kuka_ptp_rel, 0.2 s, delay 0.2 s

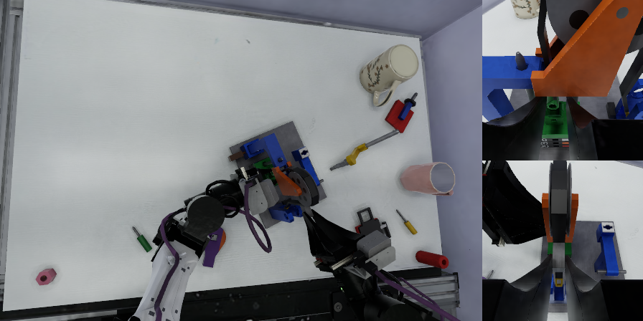R joints 60 62 36 11 36 9, 250 -57 200, 90 39 -21, 40 -92 1, 12. L joints -31 104 38 67 36 -1, 335 -9 137, 39 -92 3, -92 -39 -1, 20. Camera 297 199 700, 12 -23 -97, -2 -97 23

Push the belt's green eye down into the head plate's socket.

R: GRIP(0.0)
L: GRIP(3.2)
